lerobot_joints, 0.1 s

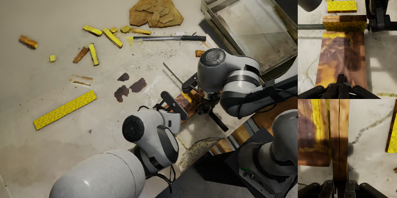R joints 82 -29 -89 -163 -46 133 35, 266 -284 47, -27 -4 -96, 5 -100 2, 17. L joints -1 29 -49 -140 -32 182 79, 344 -144 60, 1 -50 -87, -100 -2 0, 1. Camera 233 58 943, 24 -19 -95, -61 -79 0
{"right_j1.pos": 82.0, "right_j2.pos": -29.2, "right_j3.pos": -89.3, "right_j4.pos": -162.5, "right_j5.pos": -45.9, "right_j6.pos": 132.8, "right_j7.pos": 35.0, "right_grip.pos": 19, "left_j1.pos": -0.9, "left_j2.pos": 29.2, "left_j3.pos": -49.2, "left_j4.pos": -140.2, "left_j5.pos": -32.1, "left_j6.pos": 181.7, "left_j7.pos": 78.6, "left_grip.pos": 1}

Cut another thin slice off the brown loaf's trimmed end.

{"right_j1.pos": 82.5, "right_j2.pos": -30.8, "right_j3.pos": -88.9, "right_j4.pos": -162.7, "right_j5.pos": -44.6, "right_j6.pos": 133.4, "right_j7.pos": 36.3, "right_grip.pos": 0, "left_j1.pos": -1.2, "left_j2.pos": 29.8, "left_j3.pos": -48.9, "left_j4.pos": -140.0, "left_j5.pos": -32.0, "left_j6.pos": 182.0, "left_j7.pos": 78.7, "left_grip.pos": 1}
